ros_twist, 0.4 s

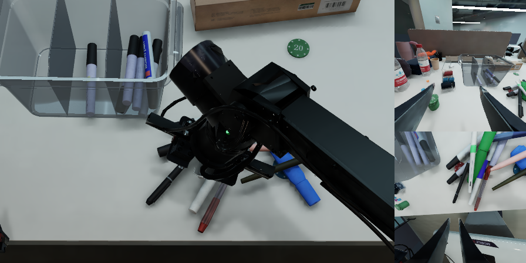R 301 2 128, 10 30 -95, -27 -91 -32, 20. L 250 300 178, 100 -1 -1, -1 -100 0, 88. Camera 0 1 847, 44 -1 -90, 2 -100 2

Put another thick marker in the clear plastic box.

right_twist: {linear: {x: -0.031, y: 0.002, z: -0.054}, angular: {x: -0.51, y: -0.21, z: -0.29}}
right_gripper: {position: 0.021}
left_twist: {linear: {x: 0.000, y: 0.000, z: 0.000}, angular: {x: 0.00, y: 0.00, z: 0.00}}
left_gripper: {position: 0.088}
